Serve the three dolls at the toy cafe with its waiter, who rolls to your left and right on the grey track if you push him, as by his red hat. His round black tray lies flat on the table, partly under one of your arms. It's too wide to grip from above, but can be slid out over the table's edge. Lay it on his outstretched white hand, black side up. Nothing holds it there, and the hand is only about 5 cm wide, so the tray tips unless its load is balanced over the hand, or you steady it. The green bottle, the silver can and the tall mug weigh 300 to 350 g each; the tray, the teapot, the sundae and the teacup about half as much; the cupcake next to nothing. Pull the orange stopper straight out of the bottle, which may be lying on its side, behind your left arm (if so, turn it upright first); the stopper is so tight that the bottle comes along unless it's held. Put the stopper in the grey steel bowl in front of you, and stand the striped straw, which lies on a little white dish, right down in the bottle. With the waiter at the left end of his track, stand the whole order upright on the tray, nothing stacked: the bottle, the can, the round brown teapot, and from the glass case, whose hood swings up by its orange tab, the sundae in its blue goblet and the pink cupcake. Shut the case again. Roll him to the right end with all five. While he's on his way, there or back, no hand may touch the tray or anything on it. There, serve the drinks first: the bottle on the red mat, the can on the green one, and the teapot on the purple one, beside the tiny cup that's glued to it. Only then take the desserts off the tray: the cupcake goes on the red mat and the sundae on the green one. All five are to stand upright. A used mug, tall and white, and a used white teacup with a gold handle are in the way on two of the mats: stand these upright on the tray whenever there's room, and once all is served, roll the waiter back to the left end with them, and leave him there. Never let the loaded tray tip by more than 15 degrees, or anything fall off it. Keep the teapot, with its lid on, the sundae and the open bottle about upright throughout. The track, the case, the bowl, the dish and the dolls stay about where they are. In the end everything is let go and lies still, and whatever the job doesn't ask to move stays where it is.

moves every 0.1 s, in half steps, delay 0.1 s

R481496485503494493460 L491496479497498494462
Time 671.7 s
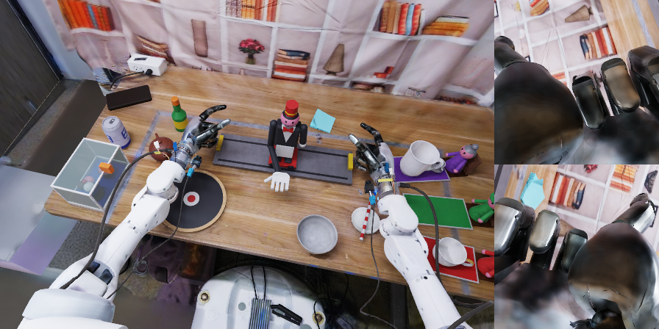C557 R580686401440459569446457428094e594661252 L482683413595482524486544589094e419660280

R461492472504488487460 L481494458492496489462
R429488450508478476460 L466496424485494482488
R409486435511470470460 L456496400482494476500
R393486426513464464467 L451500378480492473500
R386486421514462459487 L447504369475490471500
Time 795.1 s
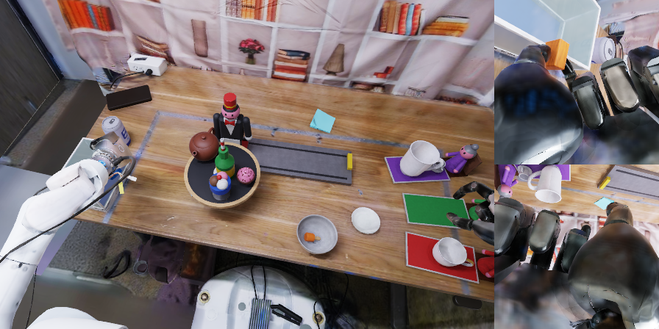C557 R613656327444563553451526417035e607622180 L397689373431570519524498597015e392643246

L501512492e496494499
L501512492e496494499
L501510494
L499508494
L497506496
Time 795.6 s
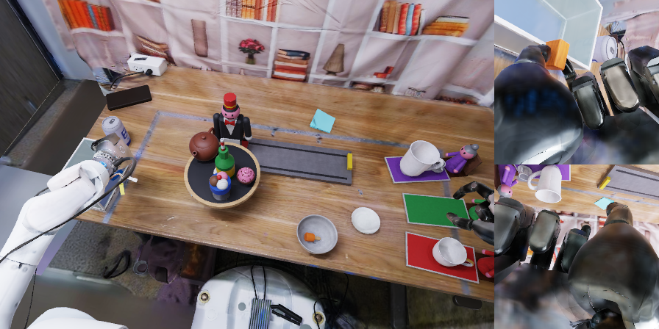C557 R613656327444563553451526417035e607622180 L398690373431570519525499597015e392643246

L497504496
L498502498
L496502499
L496502499
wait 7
L512484496500500502540
L527468492500500502540
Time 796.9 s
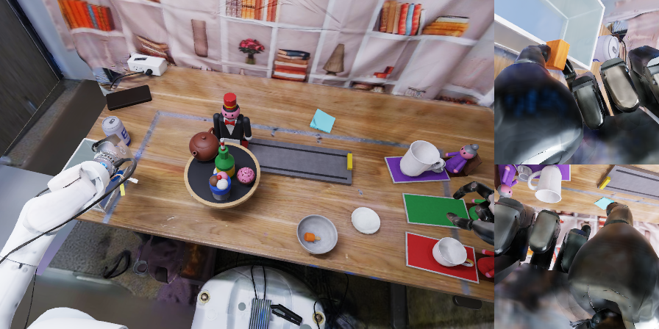C557 R613656327444563553451526417035e607622180 L398691372431570517524500597023e391642246

L532432511501502496533
L523404531503502491517
L485404583503502483507
L466426621502502471500
L443450640499498468500
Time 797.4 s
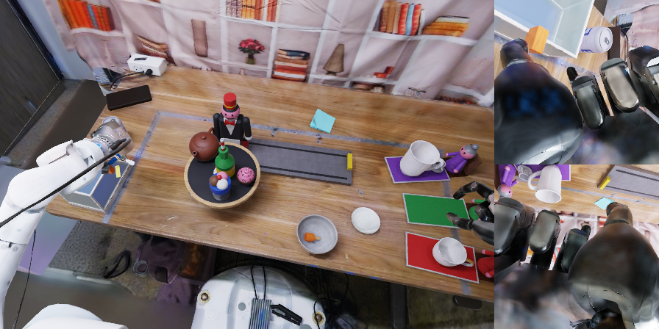C557 R613656327444563553451526417035e607622180 L401680377439578514526503597063e389639256

L446468644499498466500
L451498637497498466500
L454516633497498466500
L462526621495498468500
L469522610498498472500
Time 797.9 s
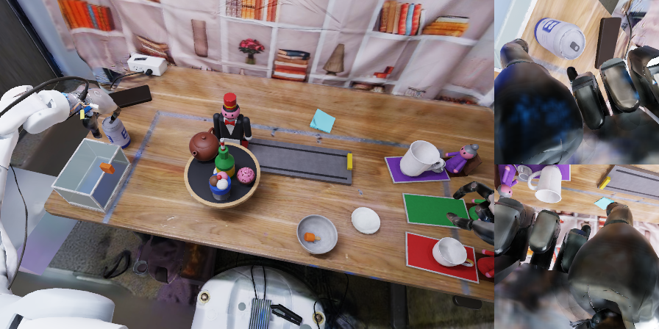C557 R613656327444563553451526417035e607622180 L388683407463593507526502597063e390627287

L488500579501500480500
L500498553502500486500e534450576
L500506540505500491500
L500506524
L507490517
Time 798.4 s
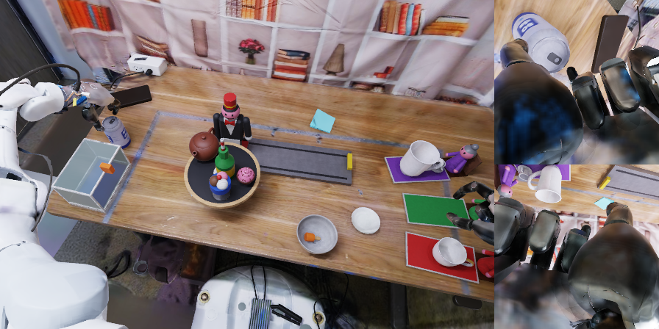C557 R613656327444563553451526417035e607622180 L384691418475597505526502597063e400616309

L504482516
L504482514
L504482514
L504482514
L502486512
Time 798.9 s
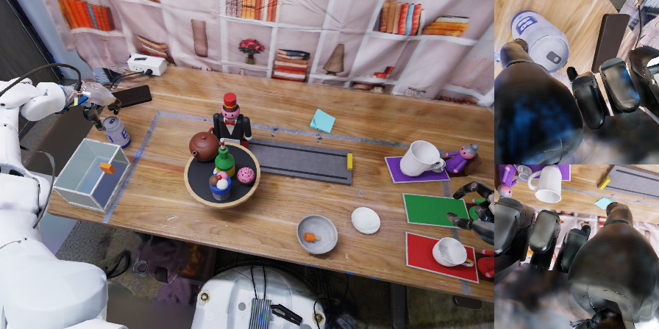C557 R613656327444563553451526417035e607622180 L385691419475597505526502597063e401616310

L501490508
L500496502
hold
hold
hold
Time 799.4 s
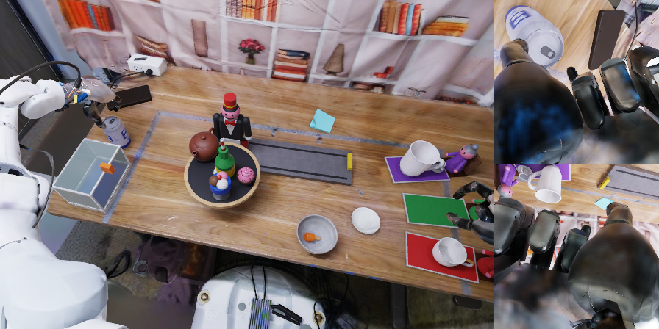C557 R613656327444563553451526417035e607622180 L385689420476597507526500597063e401615310

hold
L498502500500498500527
L500500500500500500527
L502500500500500500514
hold
hold
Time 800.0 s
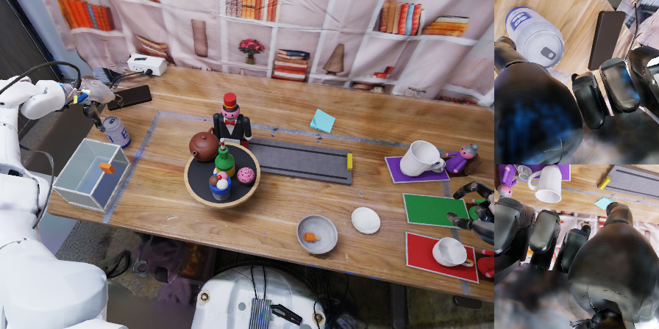C557 R613656327444563553451526417035e607622180 L385690420475597506525500597089e401616310

hold
hold
L498514500
L498526502
L500530500
L502522502
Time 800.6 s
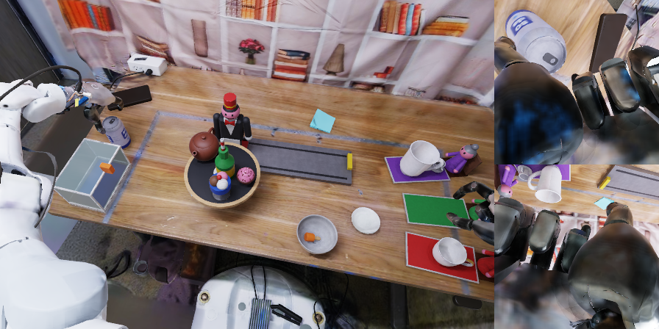C557 R613656327444563553451526417035e607622180 L384693420475597506525500597090e402616311

L500518502
L502516502
L503514504
L501514504
L503512504
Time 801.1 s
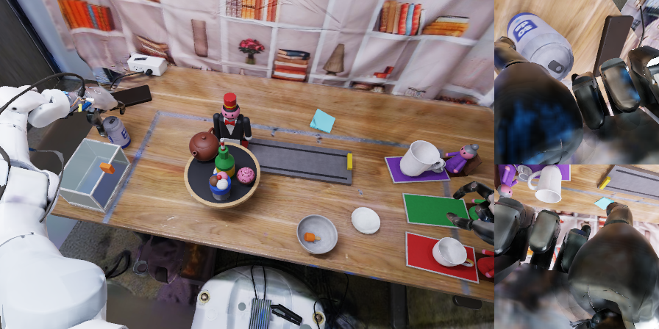C557 R613656327444563553451526417035e607622180 L384698420475597506525500597090e404615313

L502506502
hold
hold
hold
hold
L502500502500500500460
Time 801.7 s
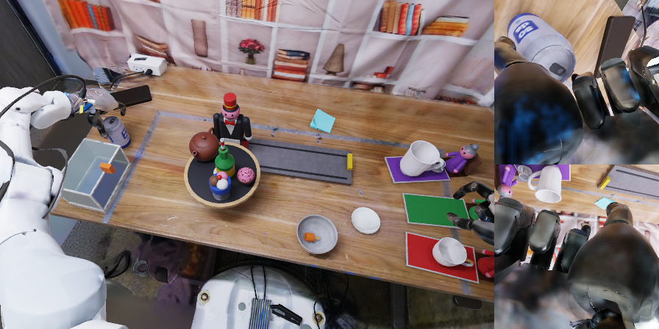C557 R613656327444563553451526417035e607622180 L384699420475597506525500597090e405615315

L502500502500500500460
L500500500500500500460
L500500500500500500460
L500500500500500500460
L500500500500500500460
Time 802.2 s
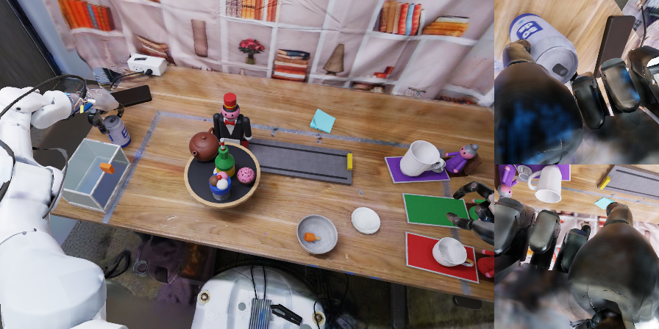C557 R613656327444563553451526417035e607622180 L384699421475597506525500597059e405615315

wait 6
L500476500
L500452500
L510416500502504500490
L520396499
L553396490504512499490
